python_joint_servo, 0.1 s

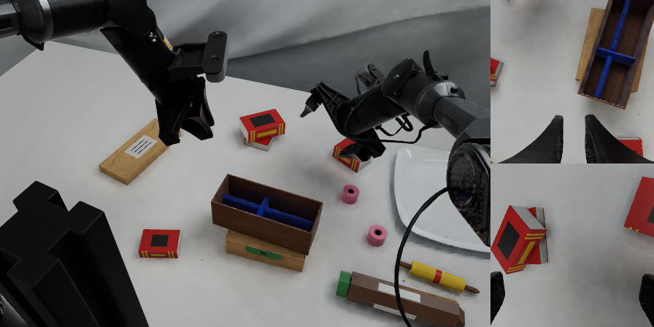R joints 19 132 -103 33 41 15, 506 -39 101, 34 50 -80, -16 -80 -57, 99. L joints -12 92 -74 -19 60 65, 325 123 213, 21 -36 -91, -96 -26 -12, 15. Camera -100 -86 616, 66 23 -72, 32 -95 0
right.servo_j([0.328, 2.300, -1.805, 0.573, 0.714, 0.262])
right.gripper.move(0.099)
left.servo_j([-0.205, 1.611, -1.287, -0.328, 1.045, 1.129])
left.gripper.move(0.015)

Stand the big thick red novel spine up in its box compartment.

right.servo_j([0.411, 2.362, -1.892, 0.419, 0.662, 0.153])
right.gripper.move(0.100)
left.servo_j([-0.198, 1.598, -1.273, -0.344, 1.021, 1.148])
